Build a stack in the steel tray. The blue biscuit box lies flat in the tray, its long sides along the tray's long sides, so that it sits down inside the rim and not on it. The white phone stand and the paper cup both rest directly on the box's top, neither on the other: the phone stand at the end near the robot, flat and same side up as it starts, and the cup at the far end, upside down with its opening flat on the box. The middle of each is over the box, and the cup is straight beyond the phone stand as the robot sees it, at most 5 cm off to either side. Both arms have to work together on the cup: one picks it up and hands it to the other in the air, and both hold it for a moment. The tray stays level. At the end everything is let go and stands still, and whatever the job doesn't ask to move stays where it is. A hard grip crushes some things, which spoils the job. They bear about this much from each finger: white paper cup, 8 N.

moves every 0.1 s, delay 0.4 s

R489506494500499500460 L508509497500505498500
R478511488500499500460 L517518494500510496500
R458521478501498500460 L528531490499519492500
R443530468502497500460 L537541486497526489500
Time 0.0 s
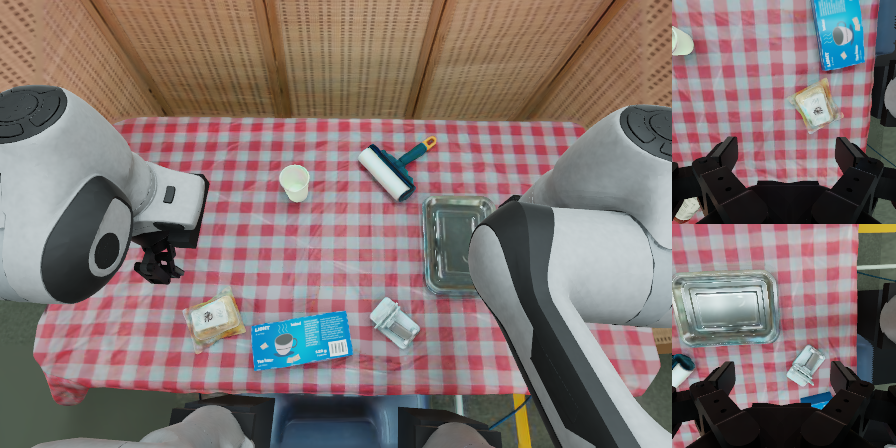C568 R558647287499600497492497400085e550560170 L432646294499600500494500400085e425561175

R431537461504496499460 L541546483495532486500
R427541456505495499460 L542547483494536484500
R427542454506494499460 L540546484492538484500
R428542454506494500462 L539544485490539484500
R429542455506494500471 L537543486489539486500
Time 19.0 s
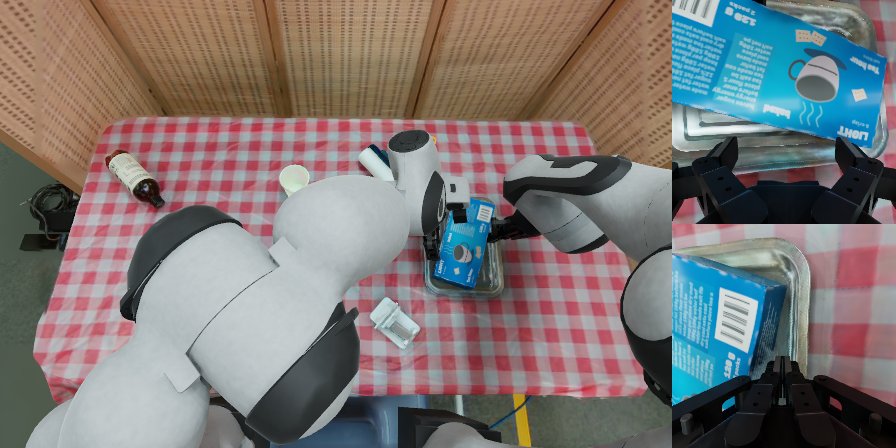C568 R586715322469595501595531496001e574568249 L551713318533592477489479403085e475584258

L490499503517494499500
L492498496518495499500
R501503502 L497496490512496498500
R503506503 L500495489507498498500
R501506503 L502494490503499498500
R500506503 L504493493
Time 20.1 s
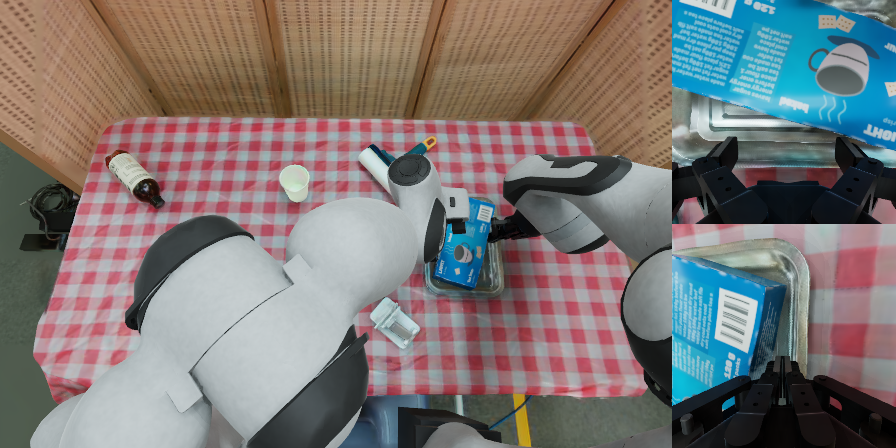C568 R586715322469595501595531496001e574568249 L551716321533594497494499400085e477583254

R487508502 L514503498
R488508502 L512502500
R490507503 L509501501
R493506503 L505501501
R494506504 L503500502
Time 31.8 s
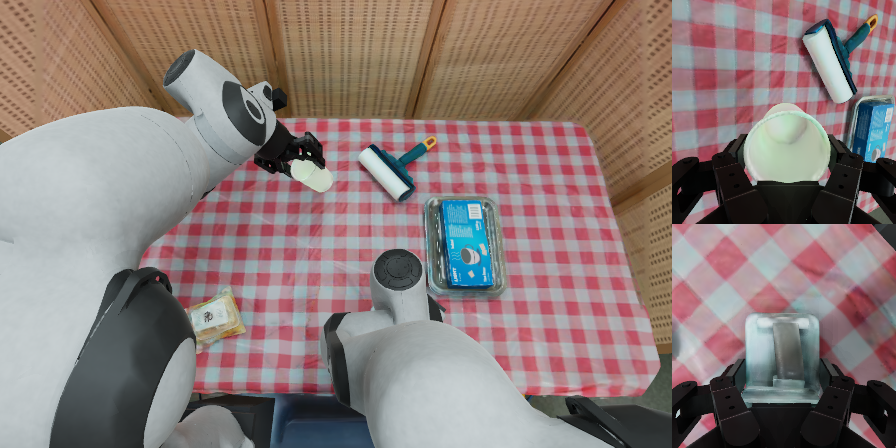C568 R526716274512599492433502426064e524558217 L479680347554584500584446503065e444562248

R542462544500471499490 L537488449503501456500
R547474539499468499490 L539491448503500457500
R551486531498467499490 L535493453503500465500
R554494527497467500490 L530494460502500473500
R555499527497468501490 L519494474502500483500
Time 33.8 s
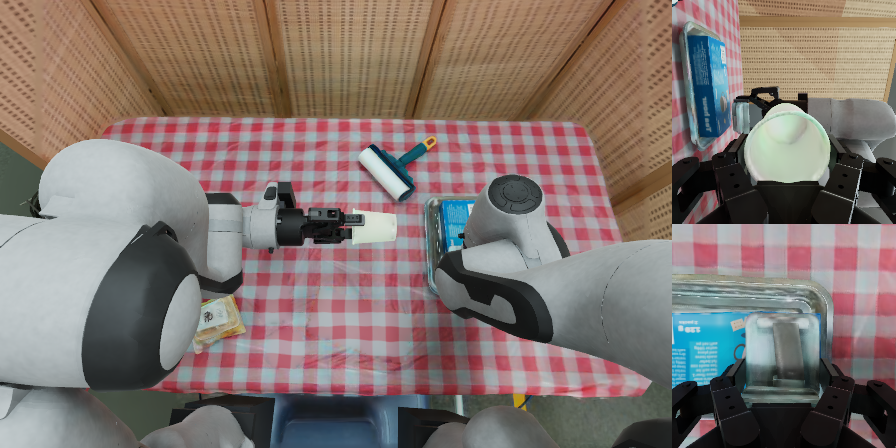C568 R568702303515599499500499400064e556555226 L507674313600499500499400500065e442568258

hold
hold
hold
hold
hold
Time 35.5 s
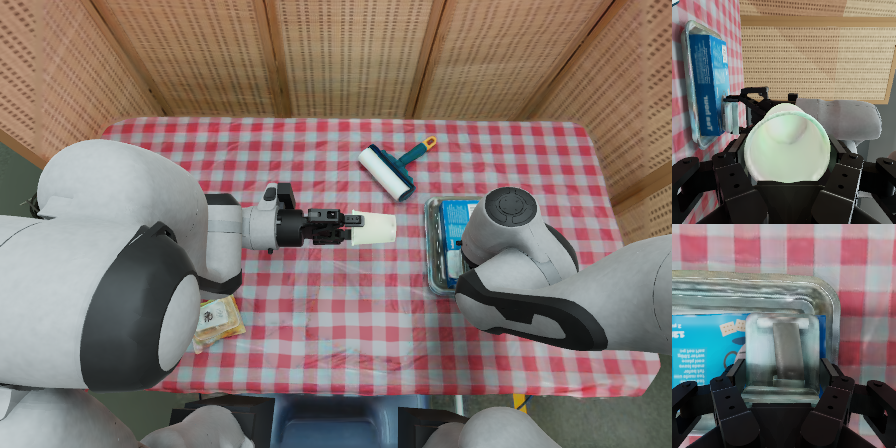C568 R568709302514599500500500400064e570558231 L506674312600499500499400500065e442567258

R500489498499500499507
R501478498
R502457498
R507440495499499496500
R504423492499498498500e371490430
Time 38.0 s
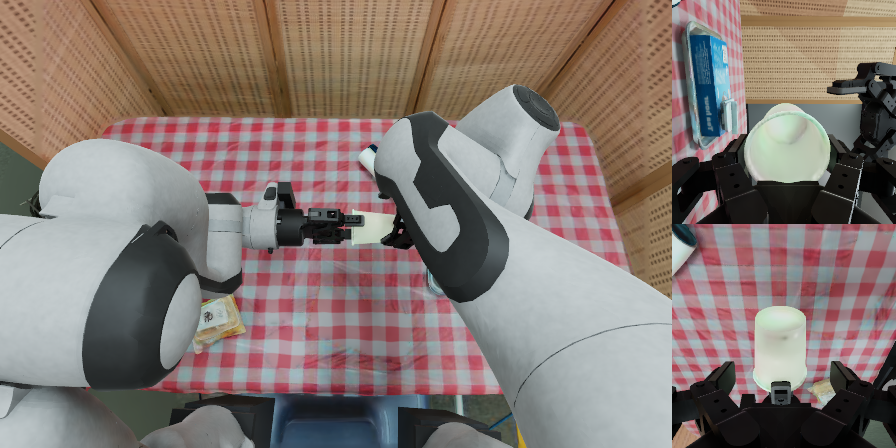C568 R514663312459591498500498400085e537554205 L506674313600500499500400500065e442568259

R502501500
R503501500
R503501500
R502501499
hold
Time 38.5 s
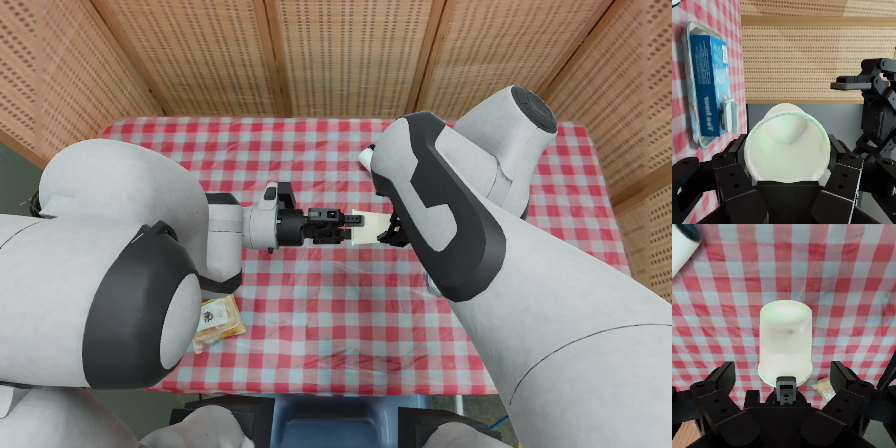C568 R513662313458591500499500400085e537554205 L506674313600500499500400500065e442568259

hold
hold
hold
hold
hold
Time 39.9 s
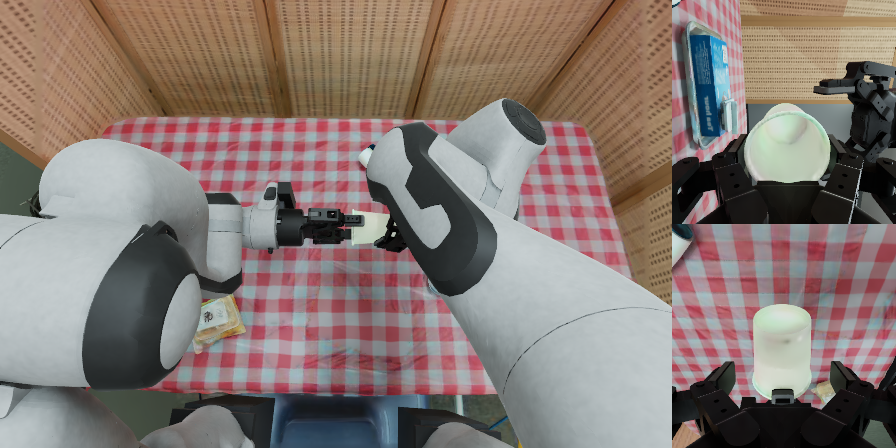C568 R511669312458591500499499400085e538553209 L506674313600500499500400500065e442568259

R491514503
R493509502
R495505502
R497502502
R497501502
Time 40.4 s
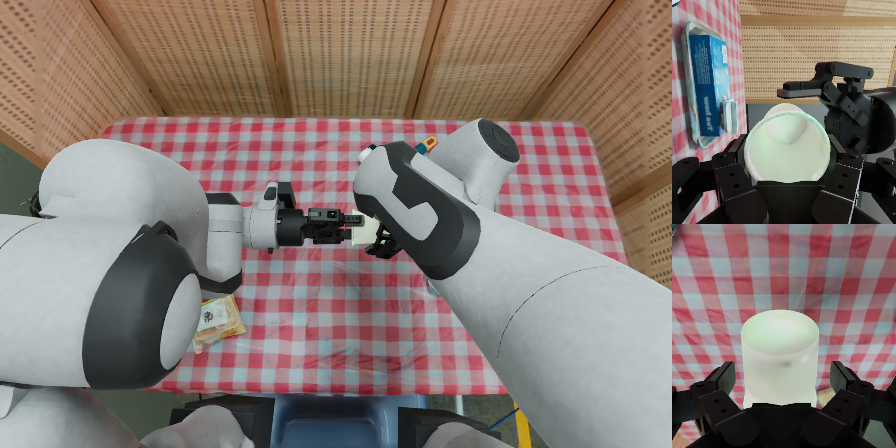C568 R508677312457590499500499400085e541553214 L506674313600499499499400500065e442568259

R497500502
R497500502
R497501501
R498501501
hold
hold
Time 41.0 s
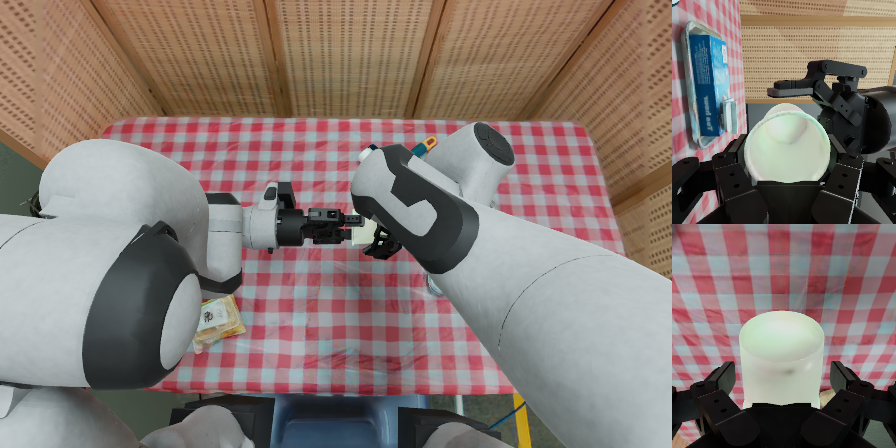C568 R507678312457590499499499400085e542553217 L506674313600499499499400500065e442568259

hold
hold
hold
hold
hold
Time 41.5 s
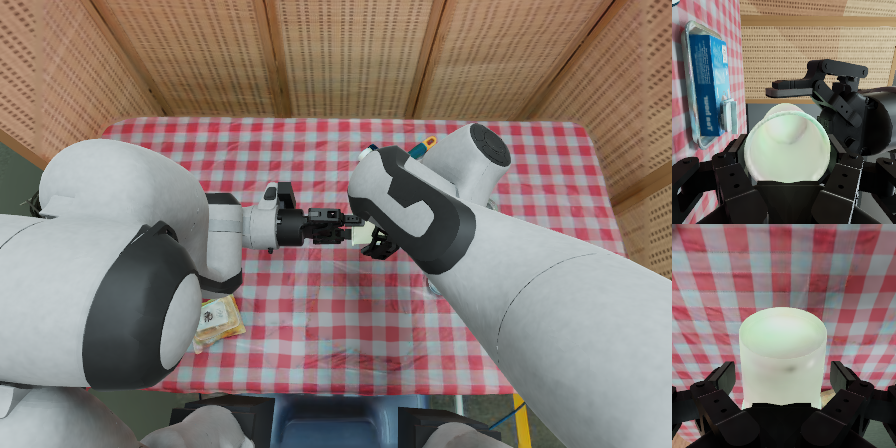C568 R506679312457590500500500400085e543553217 L506674313600499499499400500065e442568259

hold
R499498500500501500473
R498497500500501500473
R498497500500501500476
R499498500500501500485
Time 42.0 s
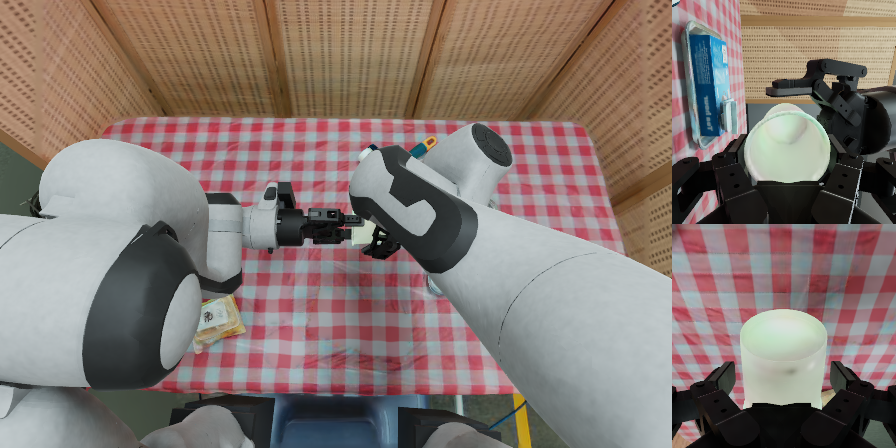C568 R507679312457590500500499400085e543553217 L506674313600499499499400500065e442568259

R499498500500501500494
R500498500
R498497500
R497497500
R495497500
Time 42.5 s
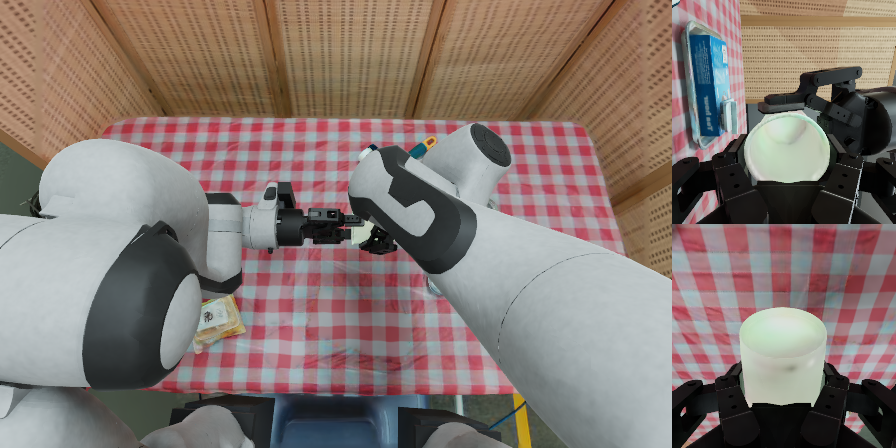C568 R506679312457590500500499400058e543553217 L506674313600499499499400500065e442568259

R494497500
R495497500
R495498500
R495498500
R495498500
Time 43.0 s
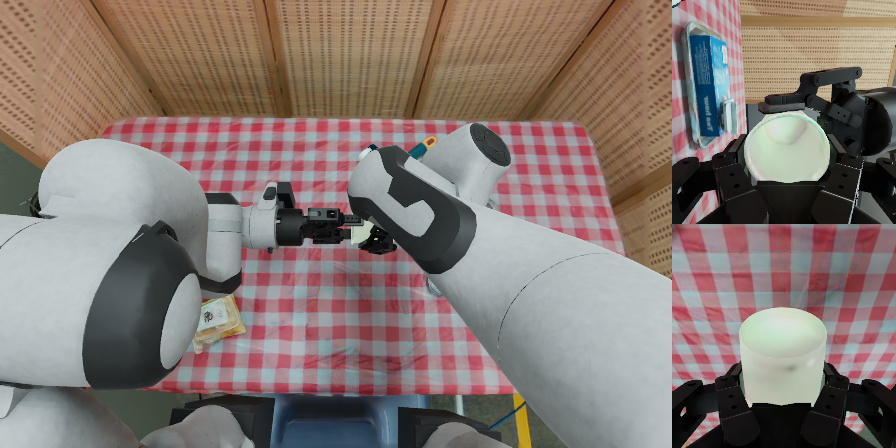C568 R506678312457590500499499400058e543553217 L506674313600499500499400500065e442568259

R495498500
R495498500
R496498500
R497498500
R498498500
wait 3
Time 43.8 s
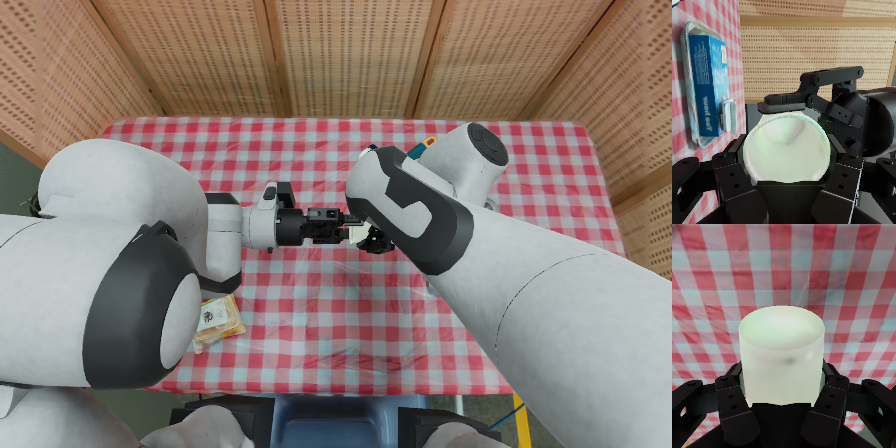C568 R505678312457590500499499400058e543553217 L506674313600499499499400500065e442568259

hold
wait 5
L499501501500500501520
L498501501500500501520
L498501501500500500517
R502502498 L498498501500500499508
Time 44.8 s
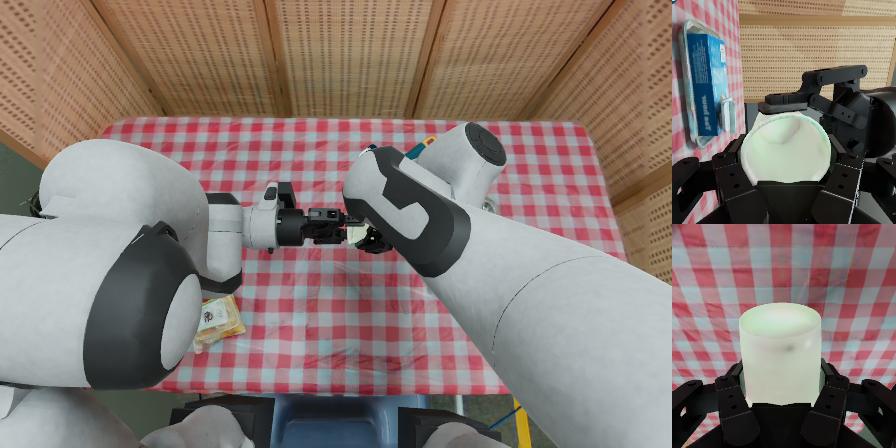C568 R504678313457590500499500400058e542553217 L507674312600499499499400500065e442568258

R502503497 L485497500
R502504497 L472497501
R514504497 L452497501
R525504497 L437495502
R545505501499499491500 L429495501
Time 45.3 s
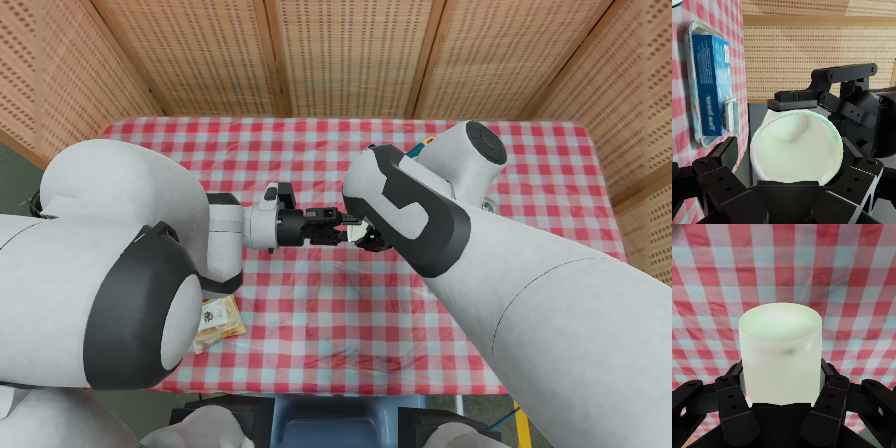C568 R504677313457590501499501400058e542553216 L506675312600500499500400500085e442568259

R561506505500498482500 L428494500500499497500
R566506508499498471500 L440495499501500497500
R563506511499499463500 L452496499501500497500
R554504515500499459500 L472497499502501497500
R546503520502499458500 L488498500502502497500
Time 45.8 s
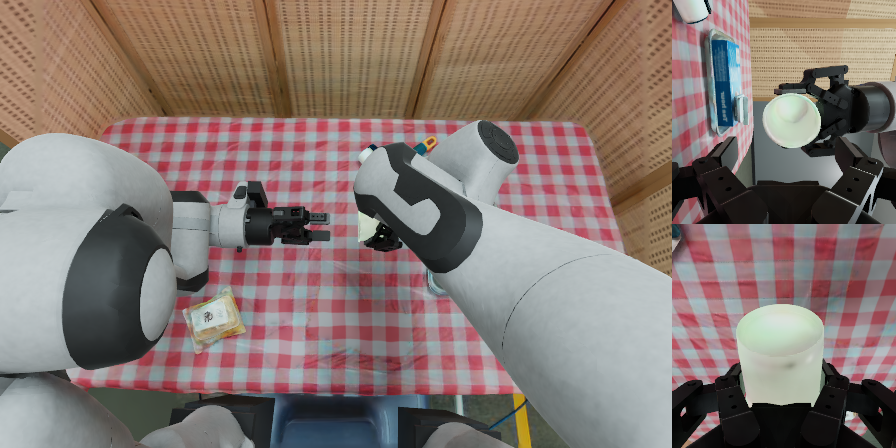C568 R511678314460592501498500400058e542553217 L488675313600502499502400501085e436567260

R537504521503499461500 L497499499502502497500
R524504519502499473500 L500499499502502497500
R525506519501500473500 L500499498502502497500
R530506521499500470500 L500499498502502497500
R535507524499500465500 L500499499501502497500
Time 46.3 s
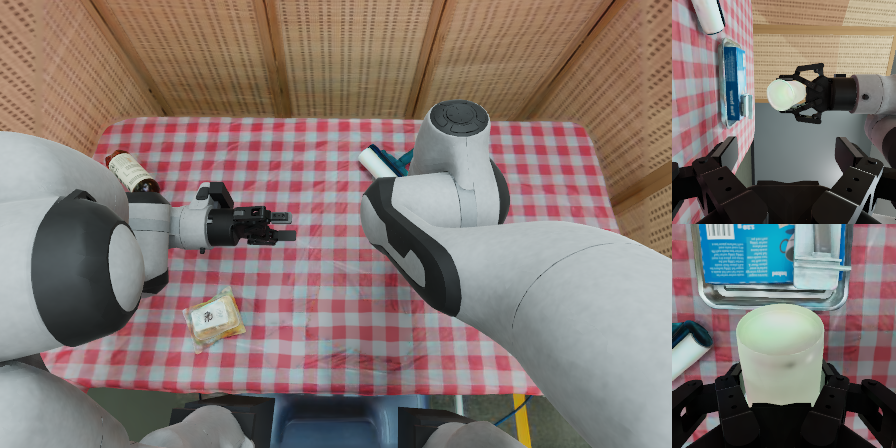C568 R536680316510599498499499400058e543554219 L474674313600502501502400502085e430568260

R535511527499500464500
R533515528499500463500
R537522529499500462500e524546585
R542528530499500461500e512555587
R540543529499500470500
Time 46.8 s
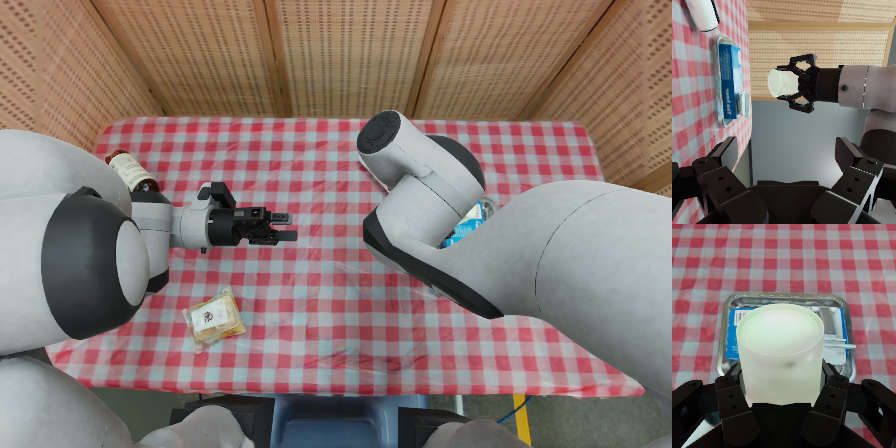C568 R552678321555584500499500400058e552556230 L474674312600500499500400501085e430569262

R536555527499500478500
R523558521499500488500
R512555515499500494500
R501538511499499497500
R495522510
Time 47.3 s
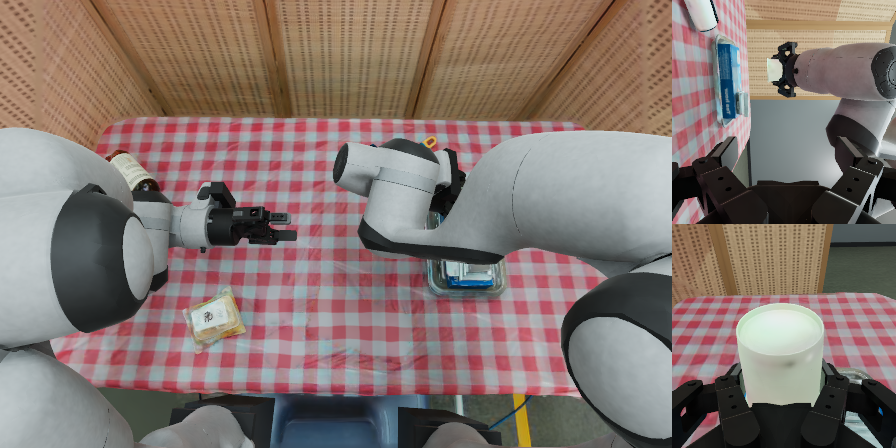C568 R569683328587549500499501400058e560569254 L473674313600499499499400500085e430569263

R493510509500498498500
R493505508500498498500
R494505507500498498500
R495506505500498498500
R496507504
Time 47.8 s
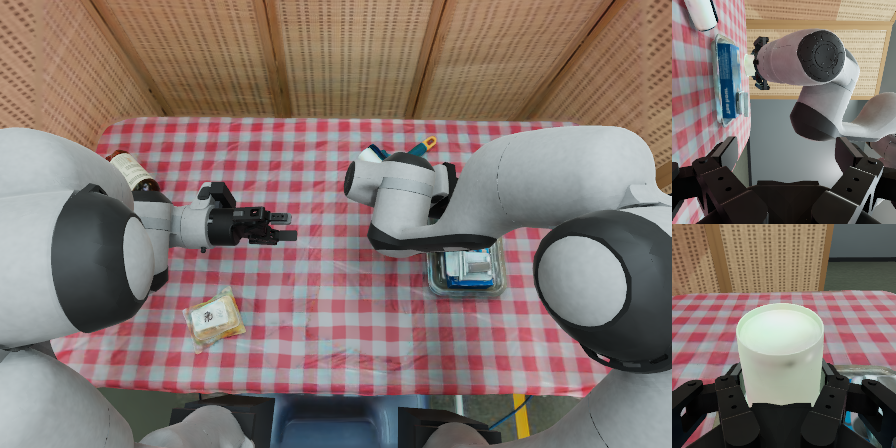C568 R576697331590543498497500400058e563580266 L474674313600499499499400500085e430569263

R498507502
R499505501
R501503501
hold
R501498501
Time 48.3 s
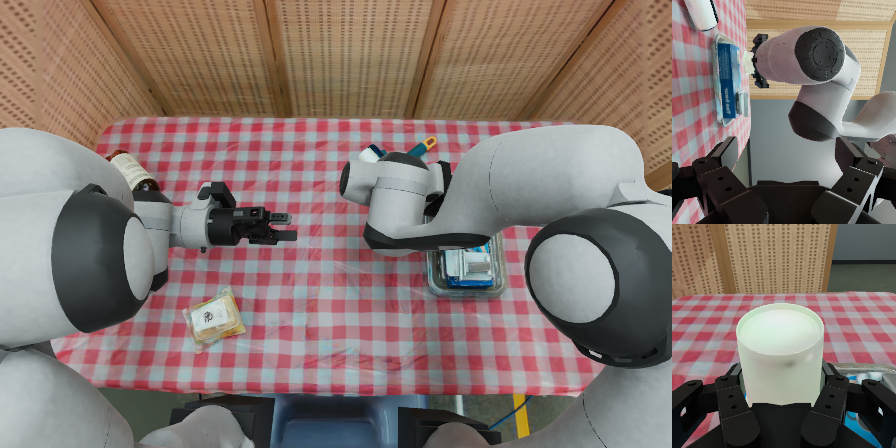C568 R574698332591542499499500400058e562581267 L474674313600499499499400500085e430569263

R500498500
R500498499
R500498499
R500498499
R500498499
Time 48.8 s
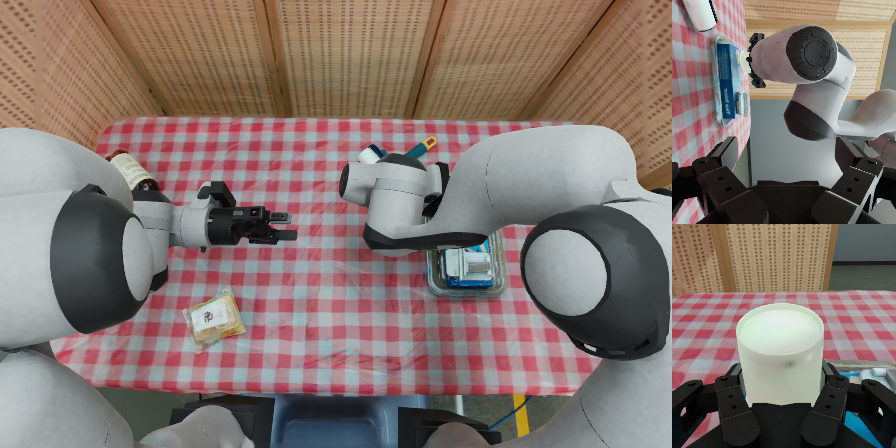C568 R574699333591542499499500400058e562583269 L474674313600499499499400500085e430569263

R500498499
R500498499
R500498499
R500498499
R501504498500499501500
R503511498501499503500
R503516498
R503521499501499503500
R503523499501499503500
R502525500501500503500
R501522501500500503500
R500518502500500503500
R500514503501499503500
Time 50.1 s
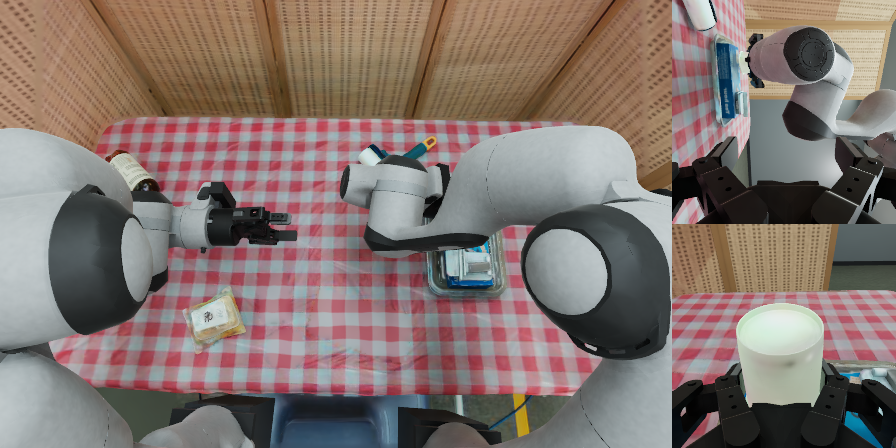C568 R575700332591541500499501400058e562583269 L474674312600499499499400500085e430569262

R500512504501499503500
R500510504501500503527
R500508503500500503527
R500506502500500502524
R500505502500500502516
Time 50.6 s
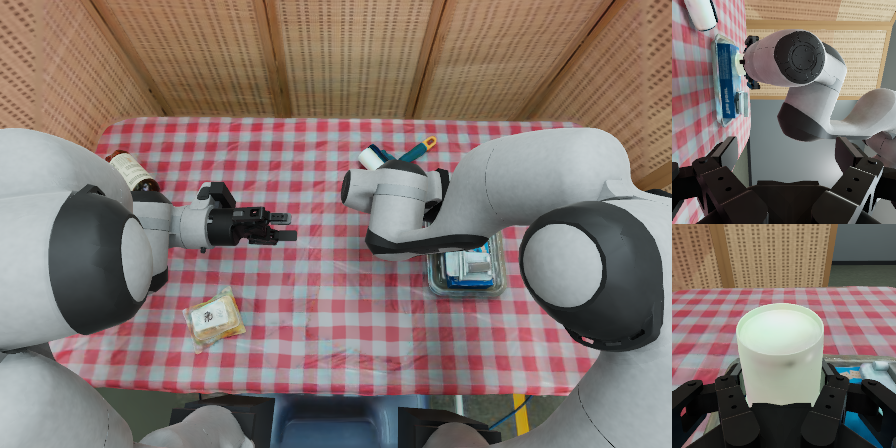C568 R575703332591542500499500400058e562585270 L474674312600499499499400501085e430569262

R500504502500500501508
R500504502
R491500502
R481495502
R466486501
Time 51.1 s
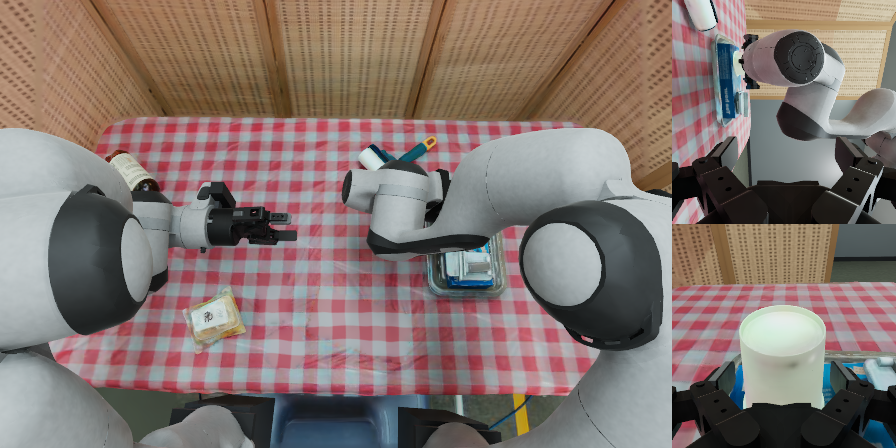C568 R575704332590543500500501400085e562585270 L474674313600499499499400501085e430569262

R453478499
R450465494499501506500
R454454490498501511500
R468442486498501518500e494445448
R481435483498500523500e498433428
R494439481498499521500
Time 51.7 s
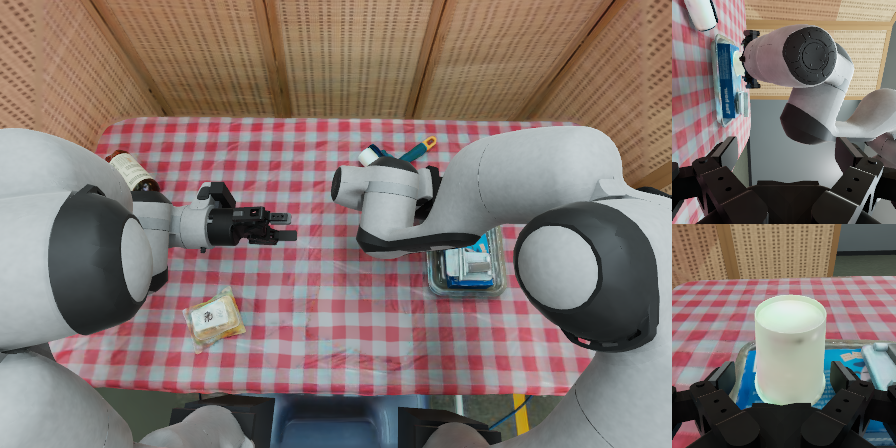C568 R566703334589546502501502400085e561584269 L474674313600499499499400501085e430569262

R501444477499498516500
R504464478499498509500
R503482479498498504500
R501495482498498501500
R499501485497499501500
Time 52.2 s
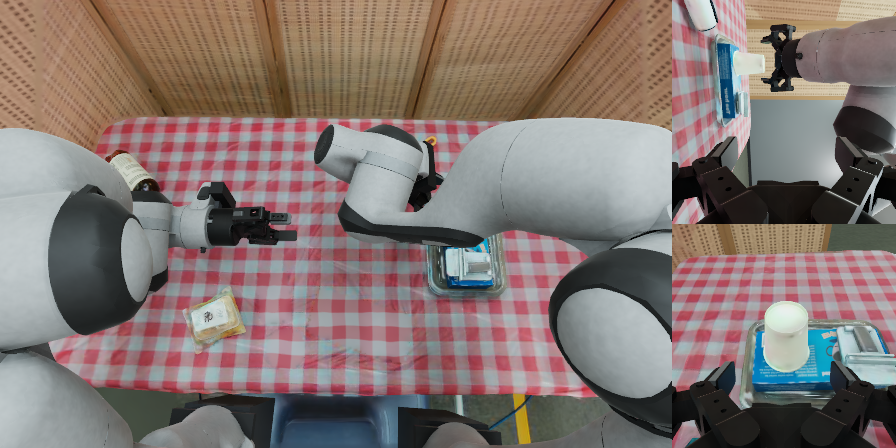C568 R553685333575566500498502400085e559571257 L474674313600499499499400501085e430569262

R499502487497499501500
R499500489
R500498492
R500497495
R500496497
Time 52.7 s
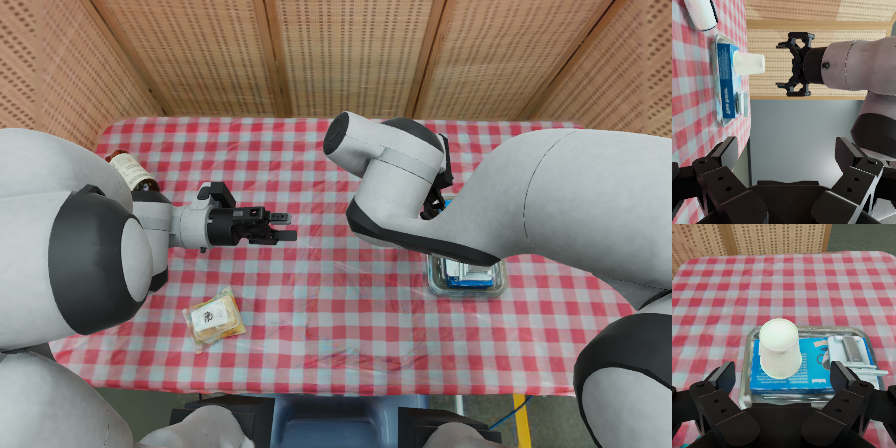C568 R554679330572570501499502400085e558563246 L474674313600499499499400501085e430569262

R500497499
hold
hold
hold
R500502501
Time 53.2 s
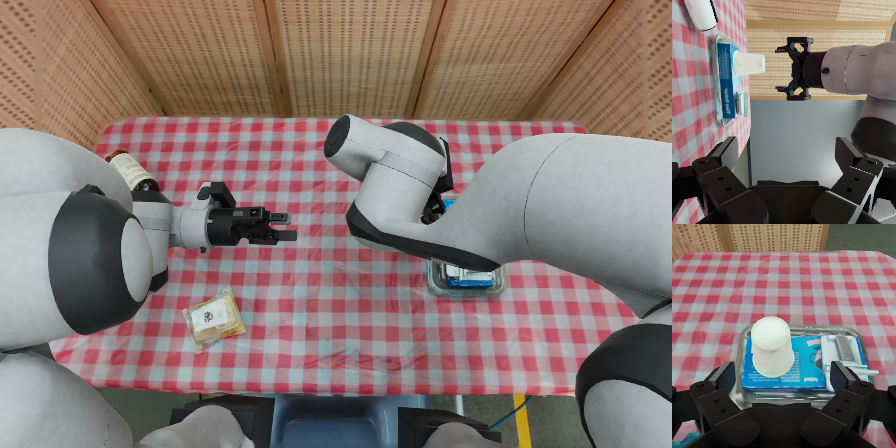C568 R554679328571570500500500400085e558562245 L474674313600499499499400501085e430569262

R500502501
R500502501
R500502501
R500502501
R500502501
R500502501
R499502501
R499502501
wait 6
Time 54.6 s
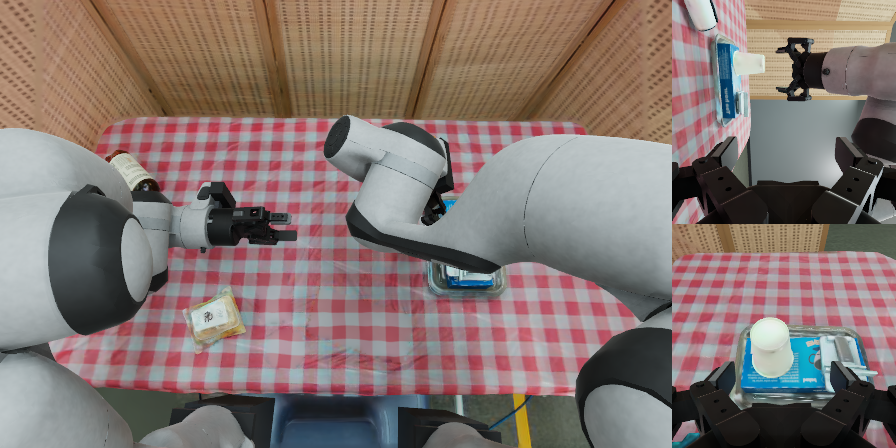C568 R554679327571570500500500400085e557562244 L474674313600499499499400501085e430569262

hold
hold
hold
hold
hold
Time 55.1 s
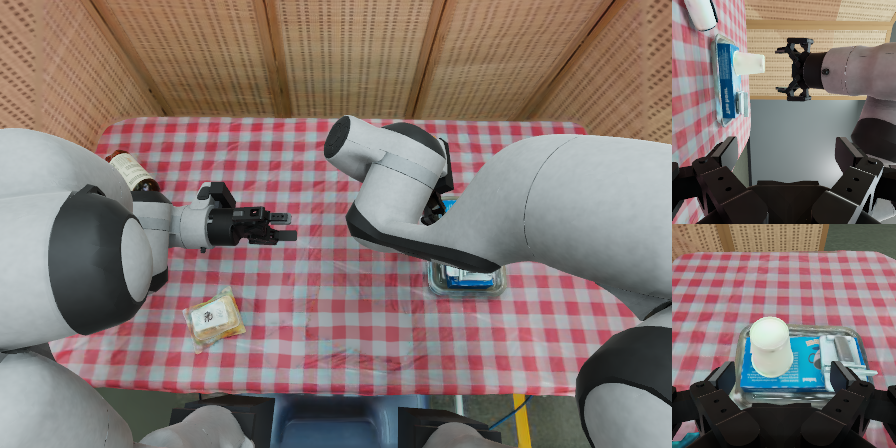C568 R554679327571570500500500400085e557562245 L474674313600499499499400501085e430569262

done
